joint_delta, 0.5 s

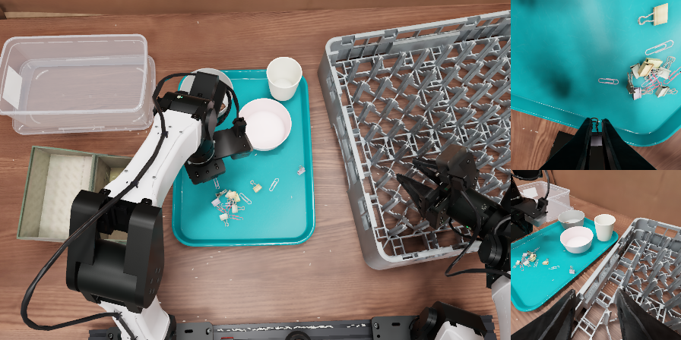R joints -21 53 30 -22 -55 -37, 272 -206 204, 69 60 -40, 65 -76 -1, 39. L joints -16 109 78 -60 -2 52, 330 164 83, -2 3 -100, -92 -38 1, 11. Camera 61 61 906, 30 0 -95, -3 -100 -1

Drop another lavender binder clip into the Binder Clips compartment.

R500500500500500500501 L602432485459517425495
